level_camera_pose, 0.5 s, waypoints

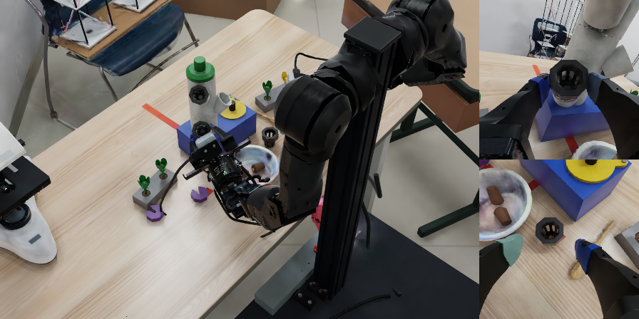R 106 1047 1062, -77 64 -4, -5 0 100, 58. L -84 996 979, -42 -12 90, 87 -33 37, 40. Camera 1126, 0 74 67, 100 0 0
R526762516423564496495500600058 L479749495458488590587467537040

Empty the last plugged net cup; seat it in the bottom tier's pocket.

R526762515423564496495500600059 L479751497458488590587467537000
